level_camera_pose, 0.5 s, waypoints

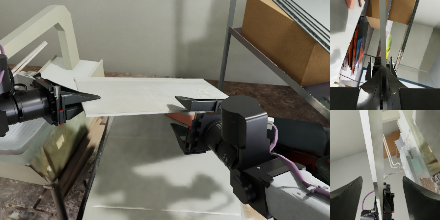R 33 444 445, -34 29 89, -13 93 -35, 61. L -152 419 460, 72 29 63, 9 -94 34, 5. Camera 666, 0 70 71, 100 0 0
R508611361466529589487593465061 L462605365572529563509406534005

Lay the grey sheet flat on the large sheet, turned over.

R506613365464529589487592464006 L462605365572530563509406534000
